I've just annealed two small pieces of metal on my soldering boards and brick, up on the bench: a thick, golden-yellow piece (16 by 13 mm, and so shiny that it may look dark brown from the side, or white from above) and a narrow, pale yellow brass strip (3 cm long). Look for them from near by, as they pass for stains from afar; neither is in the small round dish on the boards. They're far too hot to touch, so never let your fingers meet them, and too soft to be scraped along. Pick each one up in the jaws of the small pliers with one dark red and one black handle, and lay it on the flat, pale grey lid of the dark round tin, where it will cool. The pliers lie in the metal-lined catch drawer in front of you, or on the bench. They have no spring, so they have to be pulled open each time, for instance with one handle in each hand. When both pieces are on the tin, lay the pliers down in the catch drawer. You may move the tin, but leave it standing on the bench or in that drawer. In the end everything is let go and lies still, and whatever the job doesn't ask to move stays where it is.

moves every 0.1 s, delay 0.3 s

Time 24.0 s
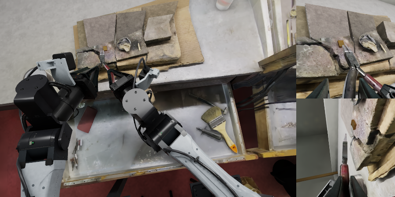C580 R475622295439530573513595473009 L464621296526549583593466491034

R511495503500484506492 L500519499496519495500
R509497502500486505492 L501519499496516496500
R507498501499489505492 L501519498496512497500
R506496500500493504492 L501518498496508498500
R506494500500496503492 L497515498497504499500
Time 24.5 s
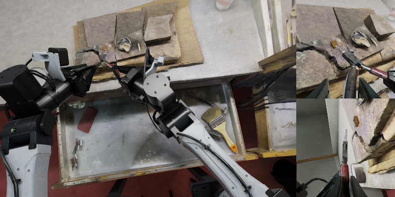C580 R478622297424526559513596474009 L462621298546548575587461471034

R503493497500504501492 L499512496496495502511
R501493495501510500492 L503509493495487503511
R503493497501510500492 L504508492495488502505
R505492497501508501492 L506506490494491501500
R509492499501505501492 L504505493496495500500
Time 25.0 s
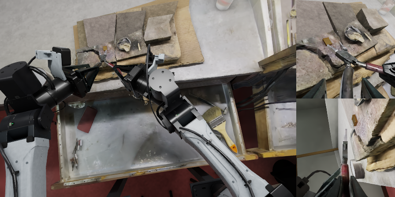C580 R478622298421526556513596474009 L463623298551547572585460466042

R509496498501503499492 L502501494497497499500
R507498496 L503499493
R506498496 L504498493
R505499495 L504498493
R503503495 L504499494
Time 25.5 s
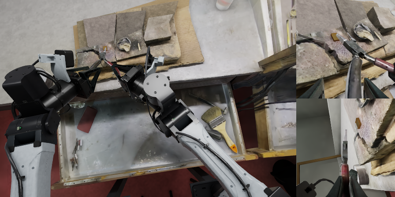C580 R478621298425525562510596474009 L463625297543551574589462474044

R502506497 L503500496
R500507498 L502501498
R500506499 L501500499
R500505499 L501498499
R500504500 L501498499
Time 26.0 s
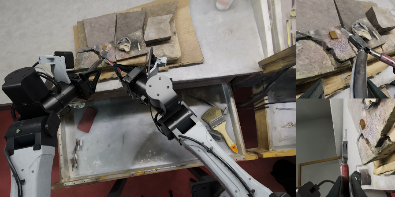C580 R480619298426524563510596475009 L464625296543552574589460476044

R500503500 L501498499
L501498500
L500498500
hold
hold
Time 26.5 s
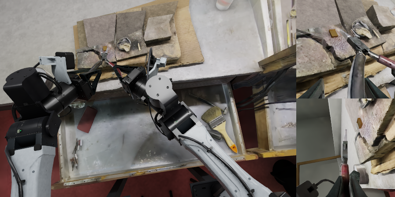C580 R479620297426525563511596475009 L464625295543552574588460476044

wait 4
R499504500 L500499499501498501500
R498507500 L500500499502496502500
R497512500 L499507500501496501500
R495516501 L497516501500497501500
R495518503 L496520504498497500500
R494520505 L496519505498498500500
R494520507 L496513506
R494520507 L496514506
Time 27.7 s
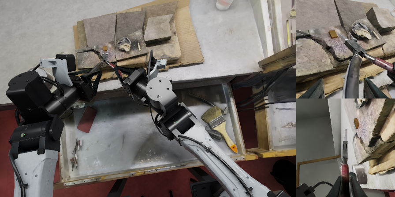C580 R480621297426524563510596476009 L464626295541551576589462477044

R495518506 L496515505497498500500
R496514505 L496515505497498500500
R496512505 L496515505497498500500
R496512504 L497515505
R496512504 L497515505
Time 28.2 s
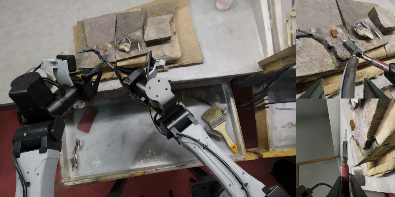C580 R479624298426524563510596475009 L464626295541550577590462477044

R497510504 L498515504
R498505502 L498514503
L499508502
R500497501 L500502501
R500498501
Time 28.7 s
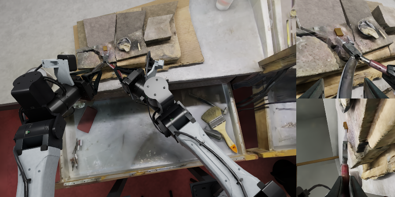C580 R478627299426526562511596474009 L463629296540551576590462479044

R500497501
R500498501
R500498501
R500498501
R500498500
R500498500
R500498500
R499498501 L501499501501500499500
R498498502 L501499501501499499500
R498498503 L501501502
R498498504 L500501502
R498497505 L499500504
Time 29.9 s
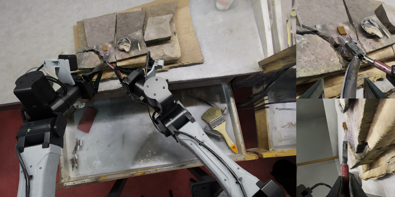C580 R478627299426526562511596474009 L463630297539551576590462480044

R499498506 L499501505
R499499505 L499501506
R499499504 L498499506
R499499502 L499497505
R499500502 L499495504
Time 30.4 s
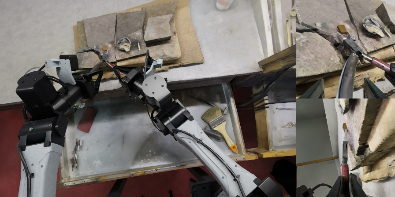C580 R477628300426525562511596474009 L463631297539552576590460480044

L499494504
L499494504
L499494504
L499495504
L499494503
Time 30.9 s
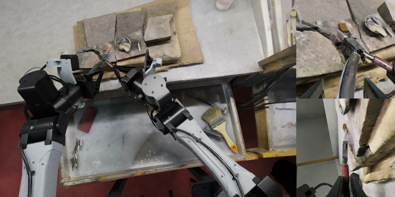C580 R477628300426525562511596475009 L463632298539552576590460481044

L499494503
L499494502
L499495501
L500498500
hold
hold
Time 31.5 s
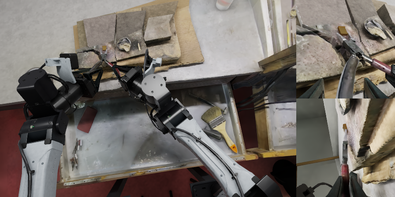C580 R477628300426525562511596475009 L463631298539551576590461480044

hold
R502499500 L501499500
R503499501 L502498500500502500500
R503499501 L502498501
R502499501 L502499502
R500499501 L502503501
R500500502 L502505501
L502505500
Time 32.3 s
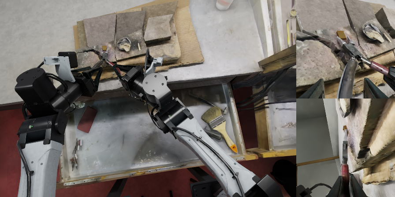C580 R478628301426525562511596474009 L463629299539550577590461480044

L502504499
L502504498
L502504498
L502503498
L502502499
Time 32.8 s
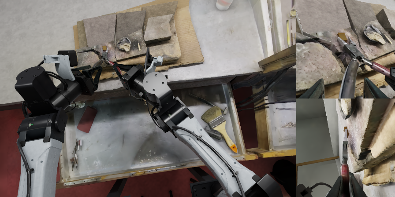C580 R478628302426525562511596475009 L463630300539550577590461480044

L501501499
hold
hold
hold
hold
